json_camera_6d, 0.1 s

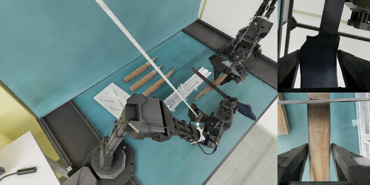R 356 -51 798, -16 64 75, -55 -69 47, 27. L 373 44 716, 64 -60 48, -12 -70 -70, 45. Camera 792, 0 -56 -83
{"right": {"position": [0.356, -0.051, 0.798], "rotation": [-0.817, 0.340, -0.466, -0.554, -0.689, 0.468], "gripper": 0.027}, "left": {"position": [0.373, 0.044, 0.716], "rotation": [-0.759, -0.391, 0.521, -0.124, -0.699, -0.704], "gripper": 0.045}}

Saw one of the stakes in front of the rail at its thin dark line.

{"right": {"position": [0.356, -0.051, 0.798], "rotation": [-0.816, 0.339, -0.468, -0.554, -0.688, 0.468], "gripper": 0.000}, "left": {"position": [0.357, 0.024, 0.742], "rotation": [-0.802, -0.356, 0.480, -0.110, -0.701, -0.705], "gripper": 0.000}}
